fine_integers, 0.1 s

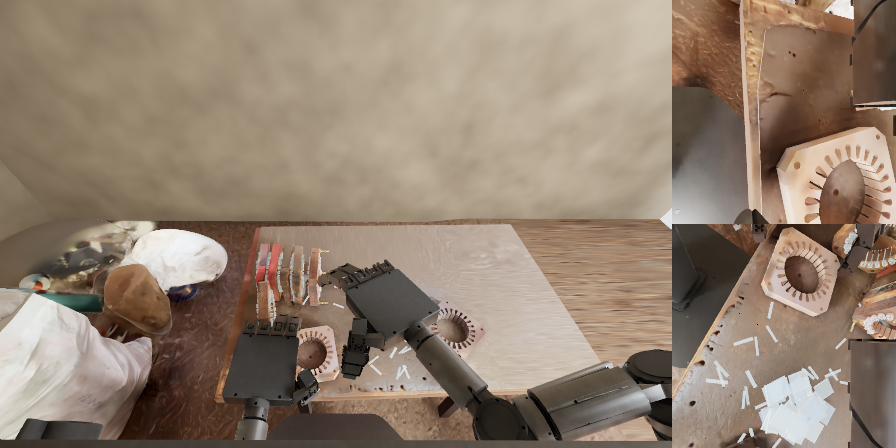R 308 -42 166, -13 14 -98, -96 25 17, 161, tips -100 2 163, -213 -171 120, -191 -196 121, -52 -80 41, -34 -101 42. L 277 101 40, -1 -1 -100, 77 63 -1, 132, tips -106 20 158, -179 164 137, -156 185 137, -47 84 40, -29 104 40. Base. Camera 33 -1 758, 72 0 -70, 0 -100 1
30758,-4239,16588,18919,-24627,-3008,16136,-10039,219,16305,-21274,-17095,12025,-19091,-19590,12066,-5159,-8011,4144,-3432,-10093,4246,27679,10147,3988,-13464,-28348,236,13184,-10567,1979,15811,-17918,16361,13660,-15569,18543,13725,-4708,8391,3975,-2856,10352,4038,0,0,0

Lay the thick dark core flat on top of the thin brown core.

30755,-4234,16595,18925,-24626,-3017,16067,-10037,199,16303,-21250,-17077,12052,-19064,-19569,12096,-5187,-8026,4070,-3429,-10092,4254,27282,9980,7547,-13780,-28170,243,12988,-10512,1900,15828,-17986,16433,13646,-15636,18609,13665,-4734,8412,3911,-2867,10359,3998,1,1,0
